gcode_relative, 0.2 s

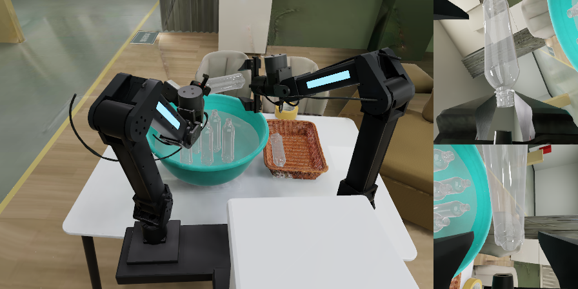R 437 -2 385, 80 49 -35, 39 3 92, 85. L 381 140 405, 100 -7 4, 6 43 -90, 24. Camera -466 128 847, 78 -5 -62, -5 -100 1

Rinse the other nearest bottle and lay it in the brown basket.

T1 G91 G1 X22.7 Y12.4 Z-4.1 A-1.7 B-1.2 C-1.1 S85.8
T2 G91 G1 X0.0 Y0.0 Z0.0 A0.0 B0.0 C0.0 S0.0
